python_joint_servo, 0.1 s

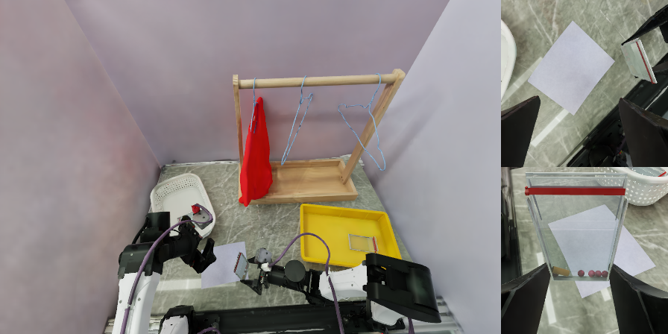R joints 69 98 29 60 -2 1, 147 104 116, 31 94 -16, 95 -32 -2, 66. L joints 3 55 61 -68 36 35, 190 230 226, 42 -57 -71, -70 -70 15, 86. Camera -53 73 893, 66 -1 -75, -5 -100 -3
right.servo_j([1.204, 1.703, 0.501, 1.043, -0.042, 0.014])
right.gripper.move(0.066)
left.servo_j([0.046, 0.963, 1.071, -1.180, 0.626, 0.603])
left.gripper.move(0.086)

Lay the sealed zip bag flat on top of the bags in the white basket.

right.servo_j([1.105, 1.649, 0.443, 1.120, -0.234, -0.015])
right.gripper.move(0.054)
left.servo_j([-0.019, 0.884, 0.912, -0.936, 0.842, 0.607])
